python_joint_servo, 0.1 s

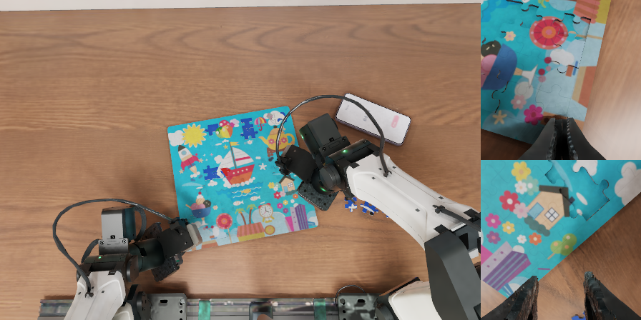R joints 27 93 50 -39 -3 -30, 252 -114 55, 10 10 -99, 83 -56 3, 34. L joints 2 55 4 -21 38 61, 138 157 20, 28 -60 -75, -90 -43 1, 0. Camera 27 30 890, 33 1 -95, 0 -100 -2
right.servo_j([0.476, 1.618, 0.869, -0.684, -0.051, -0.518])
right.gripper.move(0.034)
left.servo_j([0.039, 0.956, 0.076, -0.374, 0.668, 1.062])
left.gripper.move(0.000)

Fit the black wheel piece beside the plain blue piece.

right.servo_j([0.357, 1.508, 0.783, -0.679, -0.119, -0.830])
right.gripper.move(0.035)
left.servo_j([0.033, 0.963, 0.060, -0.398, 0.624, 1.061])
